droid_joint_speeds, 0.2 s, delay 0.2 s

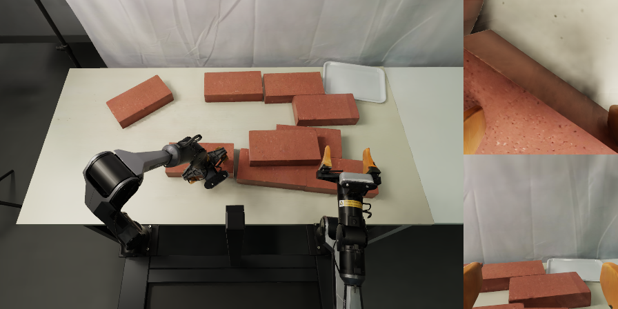R joints -7 0 -1 -2 3 4, 180 -316 257, 99 -11 9, -11 -99 -3, 100. L joints -46 98 -47 0 31 104, 233 80 46, 20 -13 -97, -51 83 -22, 100. Camera -177 -5 952, 46 1 -89, -1 -100 -1

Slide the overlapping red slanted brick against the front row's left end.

[0.00, 0.00, 0.00, 0.00, 0.00, 0.00, 0.00, -0.07, 0.05, -0.07, -0.01, 0.01, 0.01, 0.00]
